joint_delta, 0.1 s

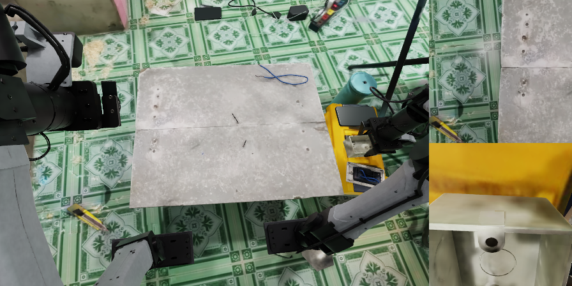R joints -47 124 83 -56 3 44, 240 -471 -27, -13 7 -99, -99 0 13, 63. L joints 12 77 98 -83 6 12, 277 249 298, 46 0 -89, -2 -100 -1, 98. Camera 79 64 668, 29 -7 -95, -10 -99 4

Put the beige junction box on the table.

R537416552433496520459
